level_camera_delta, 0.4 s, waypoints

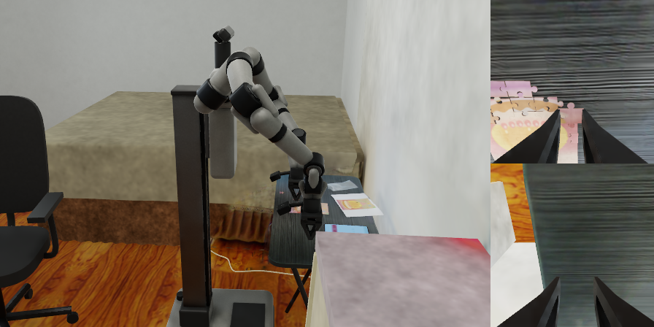R 212 741 1356, 1 100 0, 11 0 99, 28. L 211 796 1774, 1 100 0, 13 0 99, 18. Base. Camera 822, 0 34 94, 100 0 0

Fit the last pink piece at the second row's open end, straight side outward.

R500500500500501500499 L498501499500500500492 B500500500
